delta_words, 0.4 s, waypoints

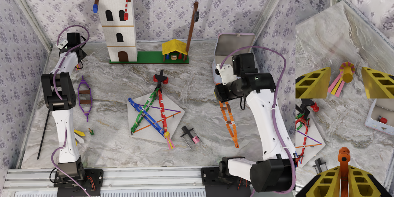R 274 737 431, -12 91 40, 95 0 30, 10. L -415 908 758, -38 76 53, 66 -17 73, 50. Camera 953, -2 87 49, 100 2 0

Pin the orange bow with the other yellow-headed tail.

R near 1 tipaway 0 close 10 L right 2 tipright 1 close 42
